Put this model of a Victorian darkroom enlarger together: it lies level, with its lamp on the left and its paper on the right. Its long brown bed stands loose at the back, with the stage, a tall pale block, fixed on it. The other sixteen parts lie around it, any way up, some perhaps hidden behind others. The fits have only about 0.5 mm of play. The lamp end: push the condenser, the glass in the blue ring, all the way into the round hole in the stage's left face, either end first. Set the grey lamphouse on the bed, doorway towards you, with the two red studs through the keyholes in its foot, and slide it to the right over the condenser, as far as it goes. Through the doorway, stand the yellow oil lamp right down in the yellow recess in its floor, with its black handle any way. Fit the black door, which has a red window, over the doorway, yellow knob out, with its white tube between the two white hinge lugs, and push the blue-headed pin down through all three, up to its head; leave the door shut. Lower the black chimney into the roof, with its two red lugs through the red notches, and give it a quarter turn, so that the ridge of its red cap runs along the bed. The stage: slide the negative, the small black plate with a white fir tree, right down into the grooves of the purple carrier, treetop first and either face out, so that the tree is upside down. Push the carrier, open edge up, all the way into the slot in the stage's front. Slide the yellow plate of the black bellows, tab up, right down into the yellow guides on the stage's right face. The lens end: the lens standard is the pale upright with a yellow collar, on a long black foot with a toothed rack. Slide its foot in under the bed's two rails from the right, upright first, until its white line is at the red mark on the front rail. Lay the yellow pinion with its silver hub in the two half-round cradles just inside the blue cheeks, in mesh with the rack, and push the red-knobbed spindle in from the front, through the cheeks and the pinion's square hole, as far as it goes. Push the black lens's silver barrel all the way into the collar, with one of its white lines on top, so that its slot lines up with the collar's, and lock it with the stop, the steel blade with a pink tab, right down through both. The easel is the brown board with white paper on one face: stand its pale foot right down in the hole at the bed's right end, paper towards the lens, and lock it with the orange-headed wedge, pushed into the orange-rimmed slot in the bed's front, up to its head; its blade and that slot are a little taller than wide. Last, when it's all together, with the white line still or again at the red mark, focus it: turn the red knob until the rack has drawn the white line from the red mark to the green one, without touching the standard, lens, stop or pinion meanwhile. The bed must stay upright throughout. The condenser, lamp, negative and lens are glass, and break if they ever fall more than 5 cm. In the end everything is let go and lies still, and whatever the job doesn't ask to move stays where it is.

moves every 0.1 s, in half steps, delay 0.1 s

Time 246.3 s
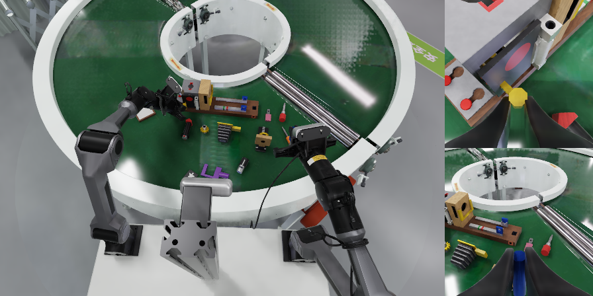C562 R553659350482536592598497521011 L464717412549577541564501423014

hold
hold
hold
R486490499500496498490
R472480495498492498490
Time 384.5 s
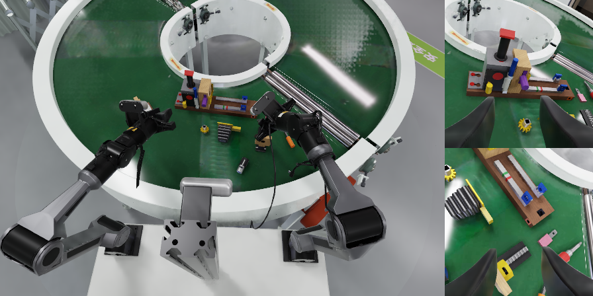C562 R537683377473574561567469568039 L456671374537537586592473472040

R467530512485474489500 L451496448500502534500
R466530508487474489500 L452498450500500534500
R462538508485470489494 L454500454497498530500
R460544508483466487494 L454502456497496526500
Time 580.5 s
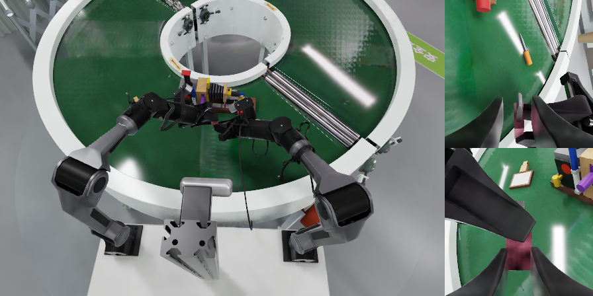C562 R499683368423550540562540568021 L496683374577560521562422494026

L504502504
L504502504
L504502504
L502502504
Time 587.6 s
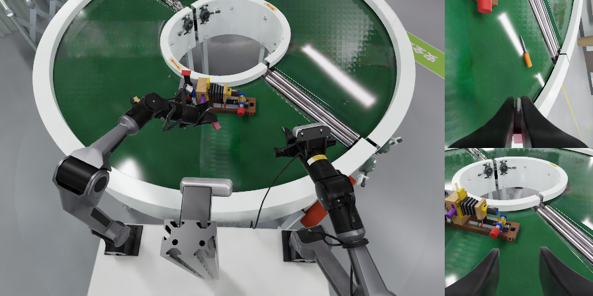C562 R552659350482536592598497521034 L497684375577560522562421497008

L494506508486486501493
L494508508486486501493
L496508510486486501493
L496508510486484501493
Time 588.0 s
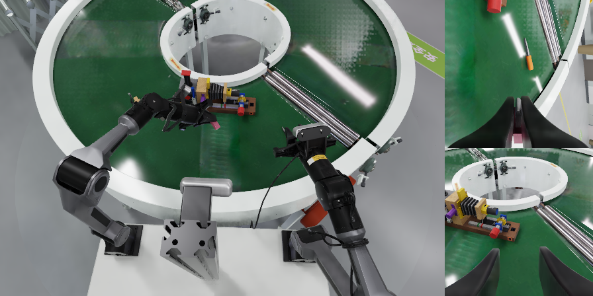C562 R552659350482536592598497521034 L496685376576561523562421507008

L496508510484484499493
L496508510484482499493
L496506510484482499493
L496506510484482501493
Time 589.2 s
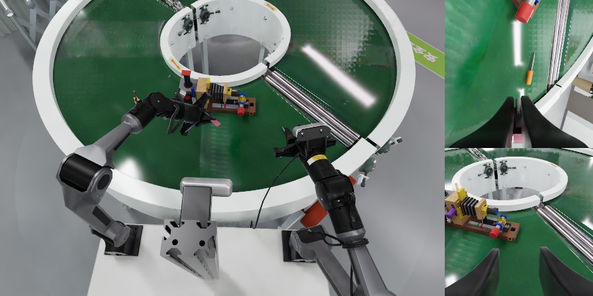C562 R552659351482536592598497521034 L495688378570566526553427544008

R471514519495486484500 L495506512488480499493
R463524530493480476500 L495506512488480499493
R456530538492474468500 L495506512488480499493
R450532544492470466500 L495506512488480499493
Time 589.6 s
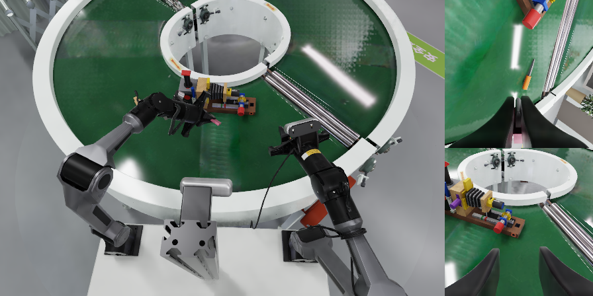C562 R548662354478542588595489529034 L494689379568568527547431555008

R442530545492468466495 L495506514488480501493
R442528545494468468495 L495504514488480501493
R440526543494466468495 L495504514490480498493
R440522539497466470500 L495504514490480498493
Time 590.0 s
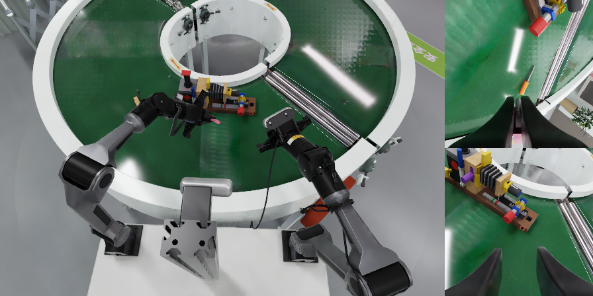C562 R539670362472553580585474547030 L494690380566569528540435565008

R438520535497466470500 L495506514490480498493
R437522529497464470500 L495508514490478498493
R437522525497464470500 L497506516490478498493
R439522521499464470500 L497506516492478498493
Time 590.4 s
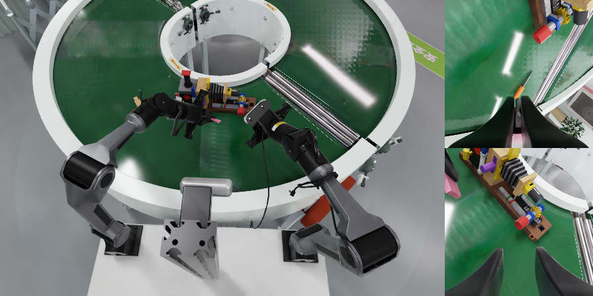C562 R528675370468561572568462563028 L494692381565570529532440573008

R439520515501464472495 L499506516494482498493
R442518511501464472495 L499504516494482500493
R464504502501474482500 L497502514498488500493
R468502498503476484500 L497500514498488500493
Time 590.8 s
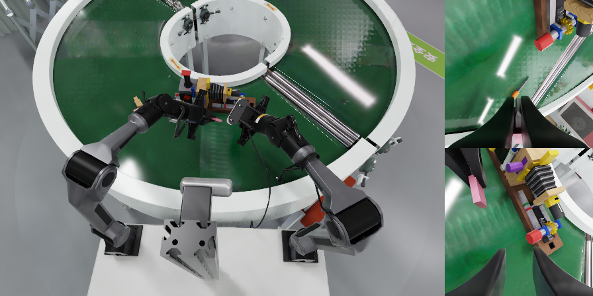C562 R518681375465568564546453575024 L495693381563572531525445580008

R470500495503476484500 L497500514500488500493
R470498495503478484500 L499500514500488500493
R476496491505478486500 L499500514502490502493
R481494489505482488500 L499500512502492502493
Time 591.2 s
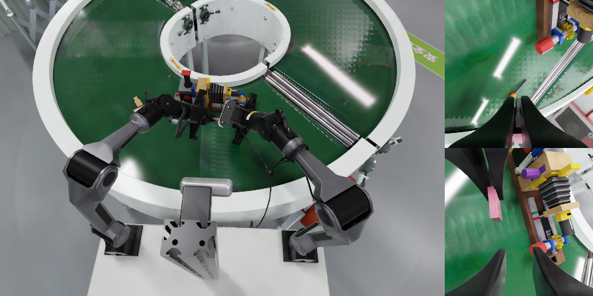C562 R512684377464571560532449580024 L495694382562572531520447582008

R485490489506484490500 L499500512504494502493
R490488490506486492500 L499498512504494502493
R491488488506488494500 L499498514504494502493
R493490486504490496500 L499500512502494502493
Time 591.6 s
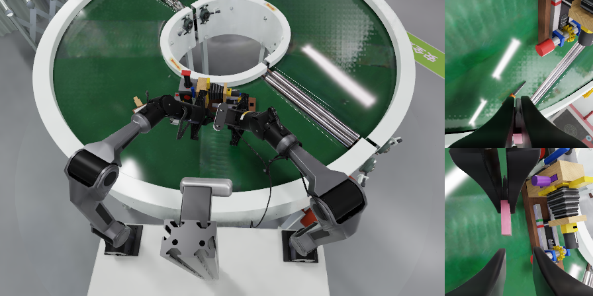C562 R509687378463573558521446582024 L496694382561572532519448583008

R495488488504492498500 L499498514504494502493
R497484488506494500500 L499498512504494502493
R500478490506496502500 L497496512506494502493
R501474488506498502500 L495494512506496502493
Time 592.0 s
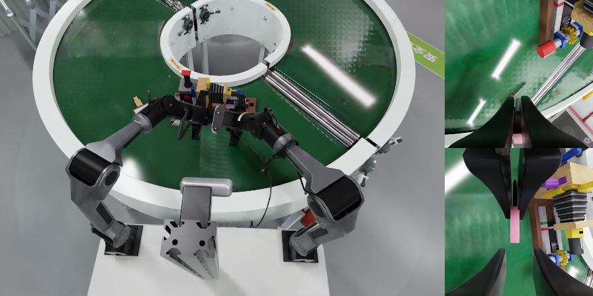C562 R507689378463574556517446582024 L496695382561573532517449584008

R503474488 L495494512506496502493
R505474488 L494496510506496502493
R505474488 L494496508
R505472488 L496496506
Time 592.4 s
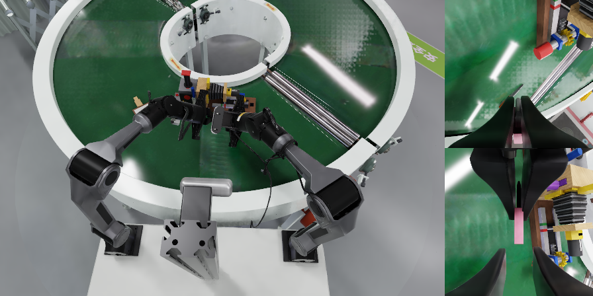C562 R507689378463574557515445582024 L496695383560572534516447583008

R505474488
R506482490
R504494492
R502504494
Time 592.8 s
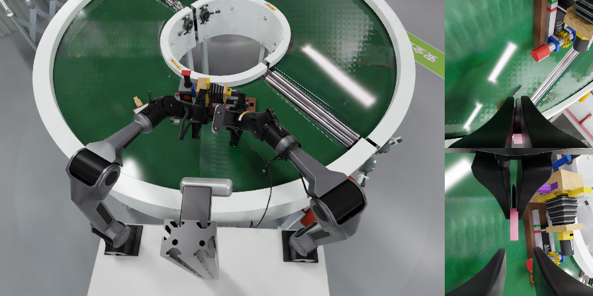C562 R507685377462572559516443580024 L495695384560572535516447583008

R502506496
R502504498
hold
hold
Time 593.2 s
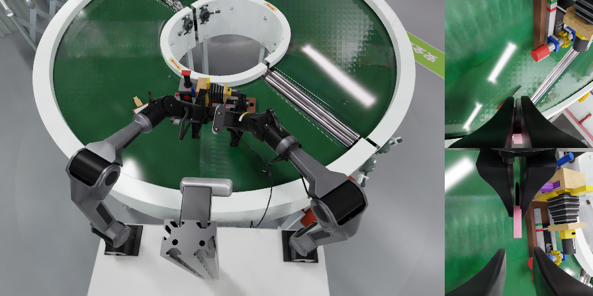C562 R508686377462572558516443581024 L495695384560572535516447583008

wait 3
R492512508
R487520517498498502500
R487520519
R487520521
R489516525
R489512525
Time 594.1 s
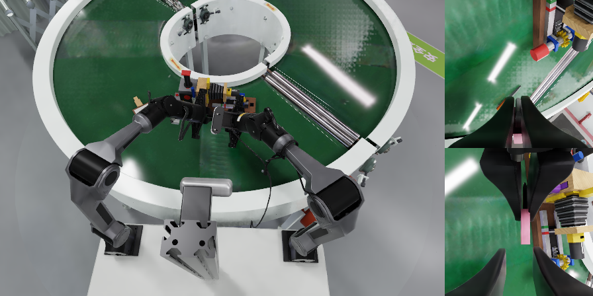C562 R506689378462574556515445582024 L495695384560572535516446583008

R489510525
R491502520
R491502518
R491502518
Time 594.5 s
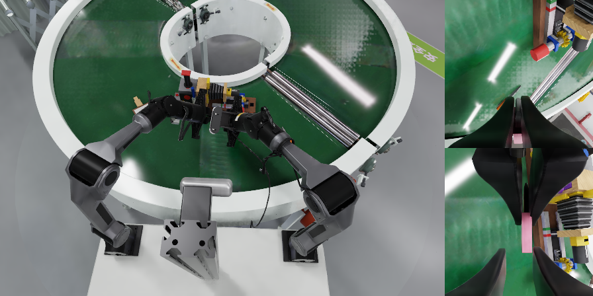C562 R505692379462574556515446583024 L495695384560572535516447583008

R489504521
R491502518
R493498514
R494494510
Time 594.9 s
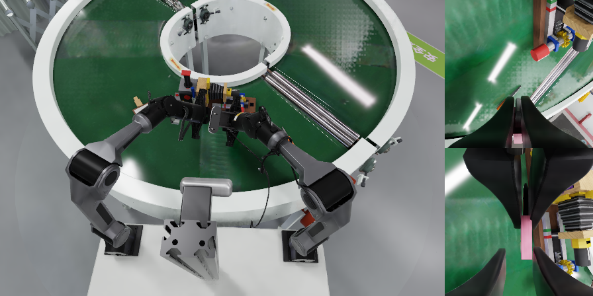C562 R504694381462574556515446583024 L495695384560572535516447583008

R494492510
R494492510
R496494508
R498496504
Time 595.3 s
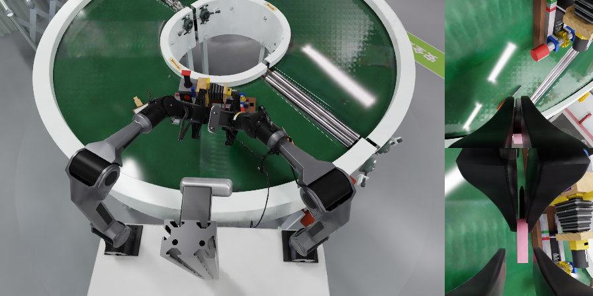C562 R504693382462573556516445582024 L495695384560572535516447583008

R500498502502500500475
R500498502500500500475
R500500502500500500491
R500500500500500500493
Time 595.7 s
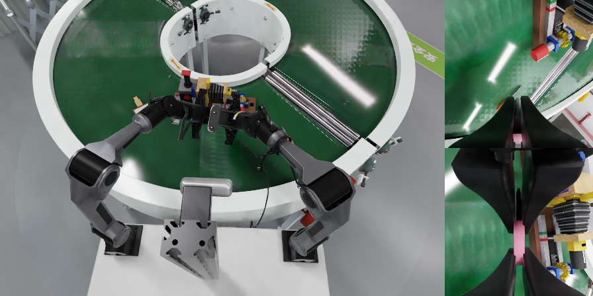C562 R503693382461572557516444582007 L495695384560572535516446583007

R500500500500500498493
R500500500500500498493
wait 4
L502500498498502500515
L500500498498502500515
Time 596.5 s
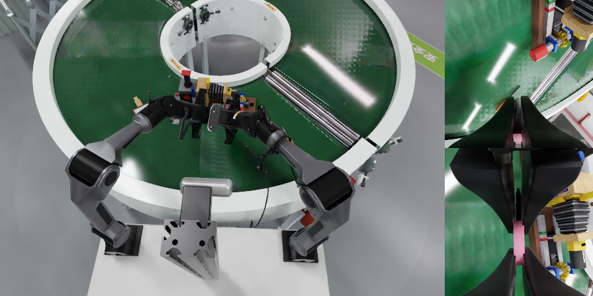C562 R503693382462573557516445582007 L495695384560572535516446583009

L500500498498500500511
hold
hold
hold
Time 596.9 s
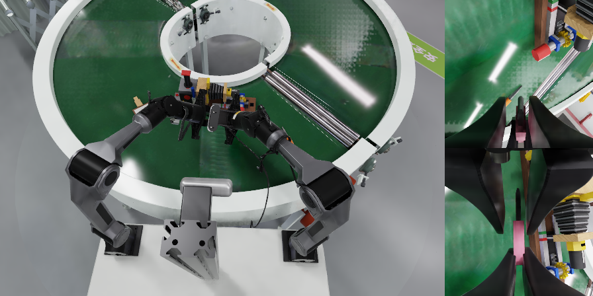C562 R503693382462573557515444582007 L495695384560572534516447583021

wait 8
L490492494
L479480487
L463462478
L449450470
L459470476
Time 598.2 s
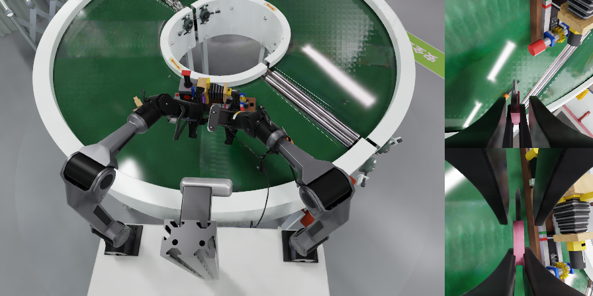C562 R503693382462573557515444582007 L493689382561571535516446582021

L461476482504506510500
L457480488515510517500
L453480490525516523500
L454478496533518526500
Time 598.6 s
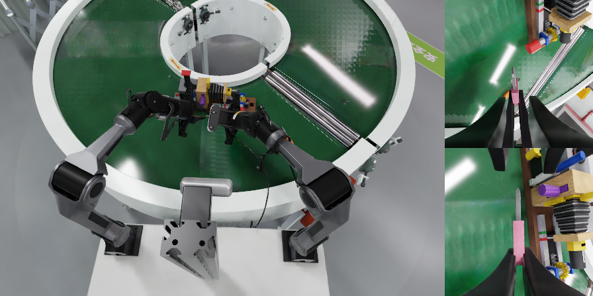C562 R503693382462573557515444582007 L486682379559572537521442579021

R500494502502496496493 L456486496533520528500
R500486506506494492493 L456492494533518530500
R502484510509488484493 L456494494534518532500
R505486516513484475493 L456496496536518532500
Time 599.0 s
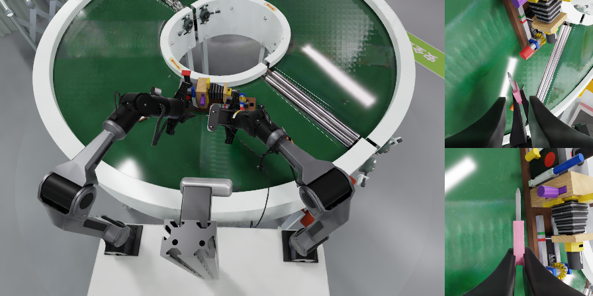C562 R503691383462573557513443581007 L479677378553572545537433564021

R509490520515480469493 L456494496538518532500
R511494523516478465493 L456494498538516532500
R511494527518476463493 L454494498540516532500
R511492529520476461493 L454494498540516534500
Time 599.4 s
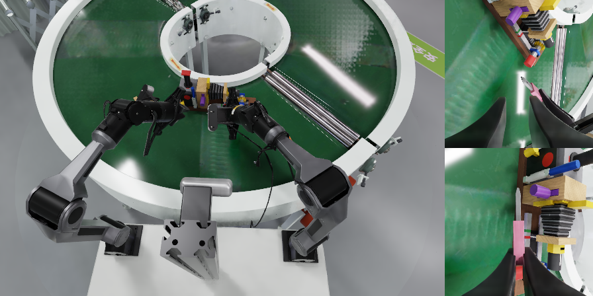C562 R504689386467574559495436577007 L472674375547571553554430546021

R510492534520476461493 L456496496540516534500
R510490534520478461493 L456496496540516536500
R512490535520478461493 L456498496540516536500
R512490537520478459493 L456498496540516536500
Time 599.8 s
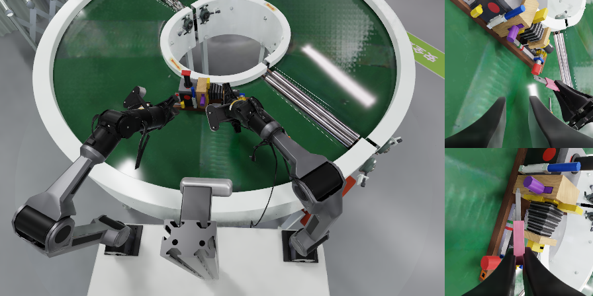C562 R505688391473573563472432568007 L464671371541567562569433527021

R512488539520478459493 L458498494540516538500
R512486539520478457493 L458498494540516538500
R514484539520478457493 L460500496540516538500
R514484541520478457493 L462500496538516540500
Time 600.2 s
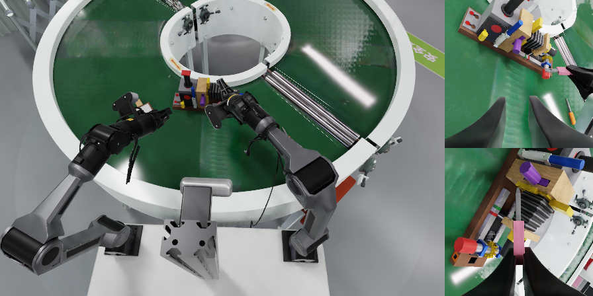C562 R506687398480571567451433556007 L457669366537561570581442507021

R514482541520480457493 L462500496538516540500
R516480543520480455493 L464498496538516542500
R516478543520482455493 L466498496538516542500
R516476543520482453493 L466496498538516542500
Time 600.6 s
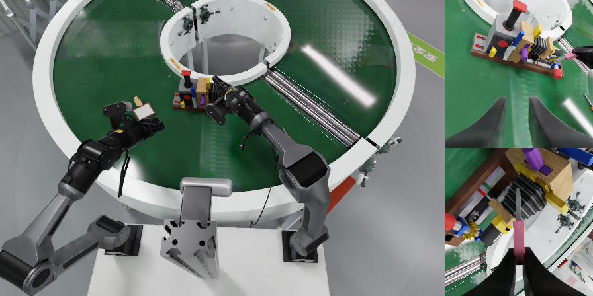C562 R507685405486569572431441543007 L451667362534553578590458490021

R518476543520482453493 L466496498536514544500
R518474543520482451493 L466494498534514544500
R518472543522484451493 L470492499530512543500
R520470543522484451493 L472492501528510541500
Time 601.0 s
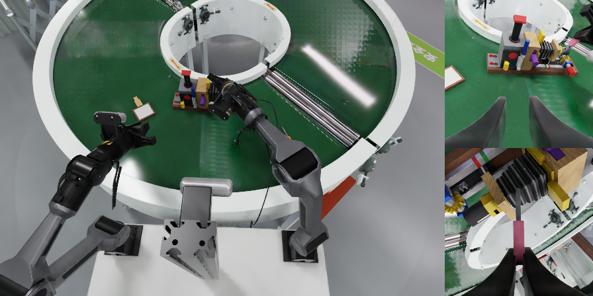C562 R507684412493564576416455530007 L444664357530545584595480477021

R520470543520486451493 L480494503521508529500
R522468541520486449493 L484498503515506523500
R522470541520486449493 L494504510509504516500
R522470539520488449493 L501510518504502510500
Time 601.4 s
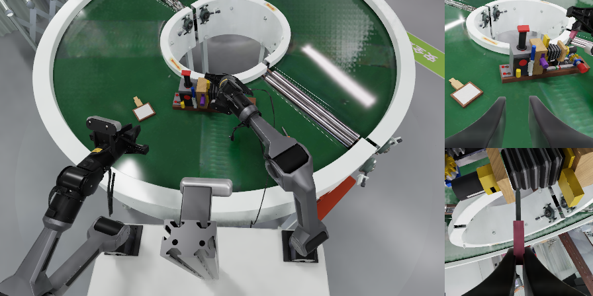C562 R508684420499559581406473518007 L440661353528539588596496471021

R522476533518490453493 L503514522500500506500
R519480527516492457493 L503516526500500506500
R517484517512494467493 L503514526500500506500
R514484509511496477493 L503514526500500506500
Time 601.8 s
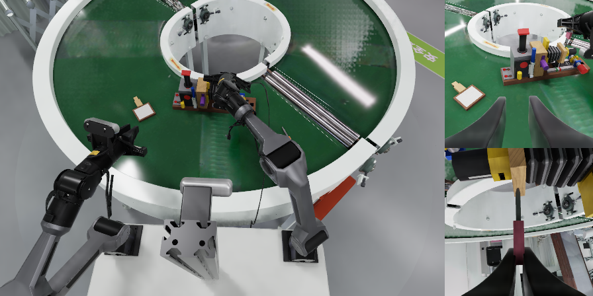C562 R508686425504555584401491511007 L439661352528538588596497471021

R514482505511498483493 L503510524
R514480503509500486493 L503506518
R514484501507500488493 L500502510
R516486499508500490493 L498500504
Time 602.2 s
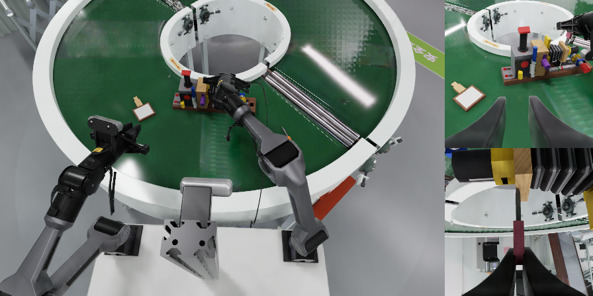C562 R508688426505553585400495508007 L440662355528539588596498471021

R516492499508502490493
R516494499506502492493
R518494497504502492493
R518494497504502490493
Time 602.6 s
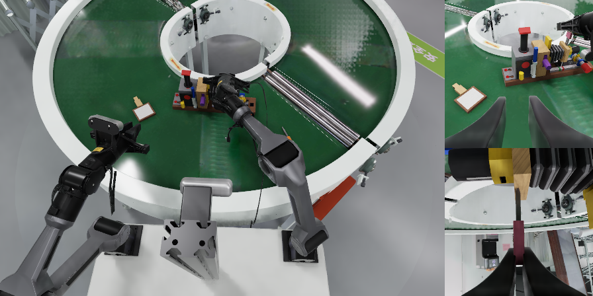C562 R507688426504551586400495508007 L440662355527538588596499471021

R518494497502502490493
R518494497502502490493
R518494497502502490493
R518494497502504490493
R518494497502504492493
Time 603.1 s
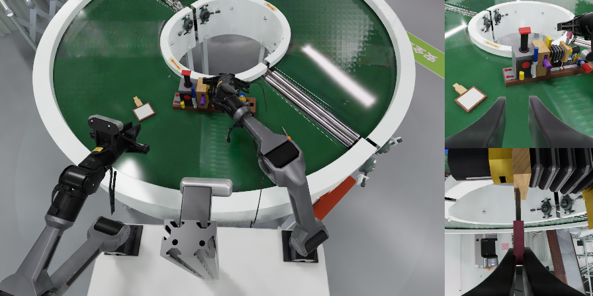C562 R507688426504551586400496507007 L440662355527538588596499471021

R518494497502504492493
R518494499500504494493
R514496499
R512494499
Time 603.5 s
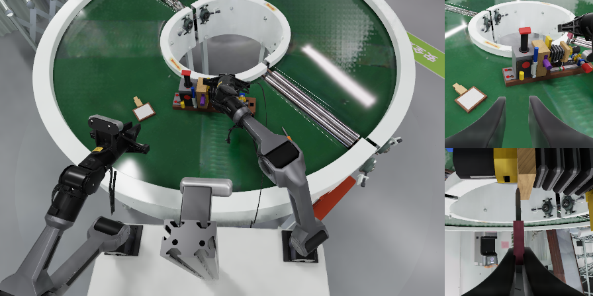C562 R508688426506551586400499508007 L440662355527538588596499471021

R504492502
R494488502
R494488500
R492488500
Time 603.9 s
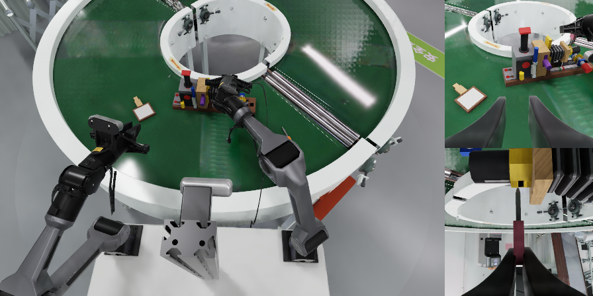C562 R510689426509551585400501510007 L440662355527538588596499471021

R494490500
R494490500
R494490500
R494492500
R496494500
R496496500
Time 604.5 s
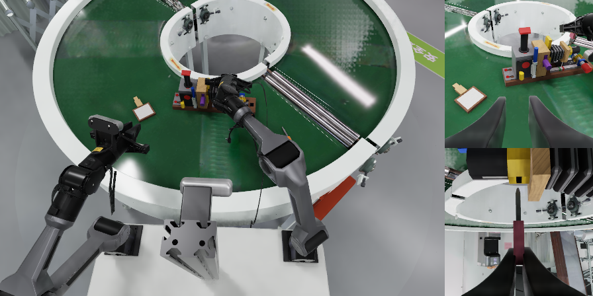C562 R510688426508551586400500509007 L440662355527538588596499471021

hold
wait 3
R500506500
R502512500502502498493
R502514500
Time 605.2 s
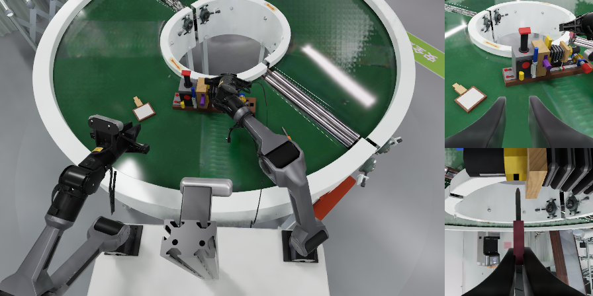C562 R509687426507550586400499509007 L440662355527538588596499471021

R502518498
R502516500
R504514500
R504512500
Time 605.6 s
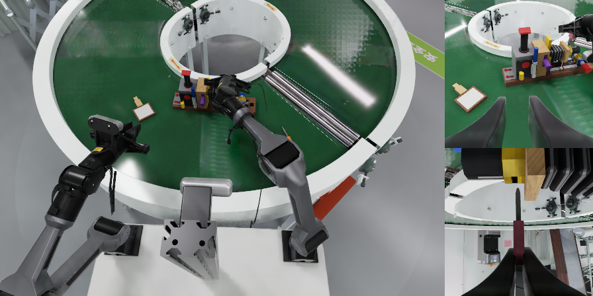C562 R509688426507549587400499509007 L440662355527538588596499471021

R504512500
R504512500
R504512500
R504512500
R504510500
R502508500
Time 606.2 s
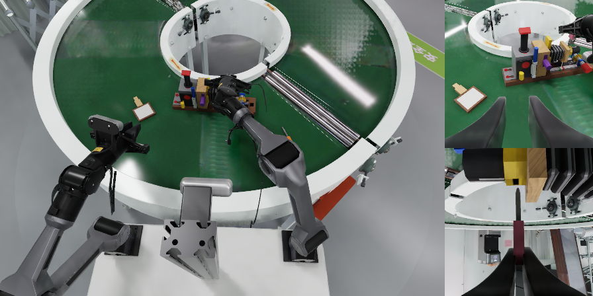C562 R510689426508549587400500509007 L440662355527538588596499471021

R502506500
R500504500
hold
hold
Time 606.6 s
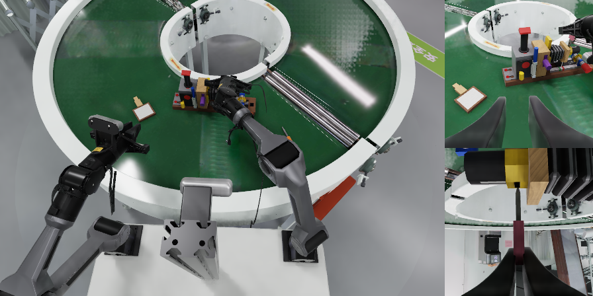C562 R510689426508550586400500509007 L440662355527538588596499471021

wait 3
R502502500
hold
R502506500
R502506500
R502508500
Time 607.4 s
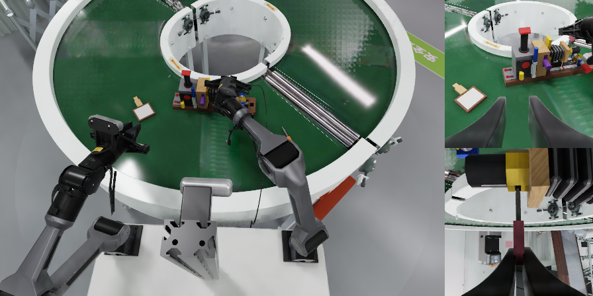C562 R510690426509550586400500510007 L440662355527538588596499471021

R500508500
R500508502
R500508500
R500508500
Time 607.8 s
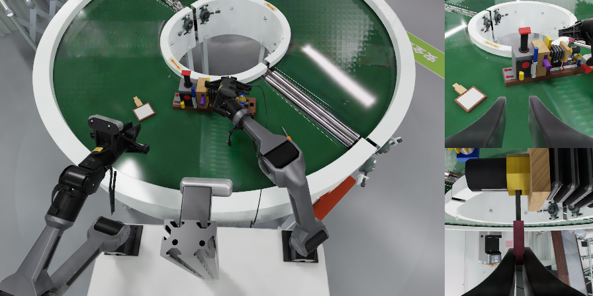C562 R510691426508550586400500510007 L440662355527538588596499471021

R500506500
hold
hold
hold
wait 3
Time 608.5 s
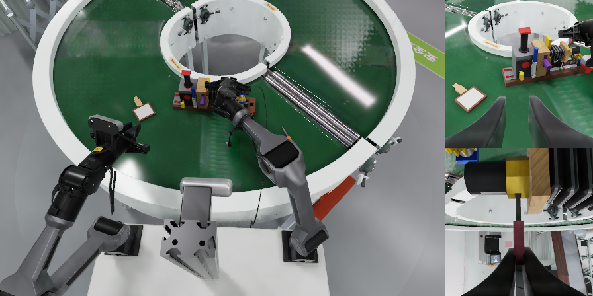C562 R510692426508549586400500510007 L440662355527538588596499471021

hold
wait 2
R500504500500502500509
R502510500
R502512500
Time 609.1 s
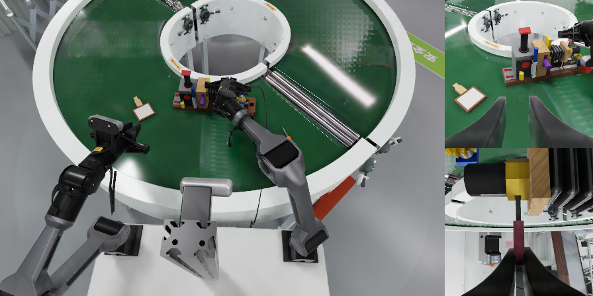C562 R510692426508550586400500510007 L440662355527538588596499471021

R502514498
R500510500
R500506500
hold
